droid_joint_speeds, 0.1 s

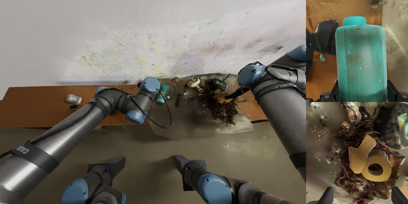R joints -104 -97 -102 -73 90 -44, 469 -550 198, 0 2 -100, 49 -87 -1, 87. L joints -113 -103 -110 -62 106 -14, 436 52 106, 4 27 -96, -16 -95 -27, 68. Camera 226 -33 757, 34 -2 -94, -3 -100 1

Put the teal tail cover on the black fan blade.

[0.00, 0.00, 0.00, 0.00, 0.00, 0.00, 0.00, 0.44, 0.45, -0.65, 0.35, 0.04, 0.58, 0.69]
